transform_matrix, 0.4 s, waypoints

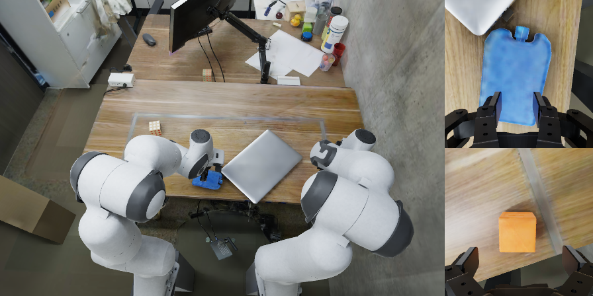R 380 -481 130, 0 0 -100, -35 -94 0, 85. L 389 77 78, 0 1 -100, -100 1 0, 34. Camera -118 -31 1207, 50 3 -87, 5 -100 0
right matrix: 0.937 -0.350 -0.001 0.380 -0.350 -0.937 -0.001 -0.481 -0.001 0.001 -1.000 0.130; gripper: 0.085
left matrix: -0.006 -1.000 -0.002 0.389 -1.000 0.006 0.012 0.077 -0.012 0.002 -1.000 0.078; gripper: 0.034

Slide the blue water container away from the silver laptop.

right matrix: 0.937 -0.349 -0.002 0.380 -0.349 -0.937 0.000 -0.481 -0.002 0.001 -1.000 0.130
left matrix: -0.005 -1.000 -0.002 0.395 -1.000 0.005 -0.003 0.073 0.003 0.002 -1.000 0.050
